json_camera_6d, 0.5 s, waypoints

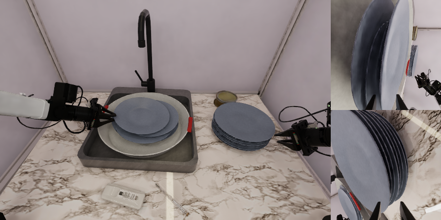R 416 102 599, -36 18 92, 33 94 -6, 23. L -218 30 674, 79 13 60, 45 -78 -42, 24. Camera 563, 2 -77 -64
{"right": {"position": [0.416, 0.102, 0.599], "rotation": [0.872, -0.286, 0.398, 0.334, 0.941, -0.055], "gripper": 0.023}, "left": {"position": [-0.218, 0.030, 0.674], "rotation": [-0.417, -0.606, 0.677, 0.451, -0.785, -0.425], "gripper": 0.024}}

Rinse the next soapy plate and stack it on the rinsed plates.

{"right": {"position": [0.416, 0.096, 0.597], "rotation": [0.869, -0.301, 0.393, 0.341, 0.939, -0.035], "gripper": 0.024}, "left": {"position": [-0.218, 0.029, 0.674], "rotation": [-0.422, -0.610, 0.670, 0.451, -0.783, -0.429], "gripper": 0.024}}
